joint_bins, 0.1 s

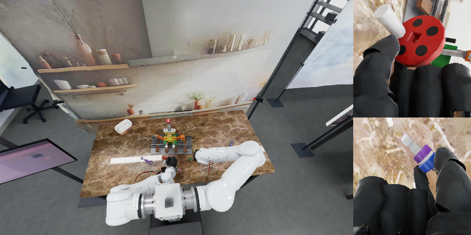R joints 14 -35 -55 -120 -34 14 34, 328 -268 86, -38 -29 -88, -87 -22 44, 23, tips 11 -124 206, 17 -159 190, -24 -127 100, -12 -128 91, 9 -120 81. L joints 69 -66 -10 -104 127 9 -58, 365 11 65, 43 43 -80, 84 -50 18, 7, tips -13 136 198, -9 145 188, -28 125 101, -16 123 93, 2 118 87. Camera -116 -40 1262, 62 -4 -79, -9 -100 -2

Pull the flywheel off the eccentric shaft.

122 123 131 134 134 137 132 0 128 128 128 128 128 128 128 128 128 128 128 128 128 128 128 132 120 121 135 127 129 124 0 128 128 128 128 128 128 128 128 128 128 128 128 128 128 128
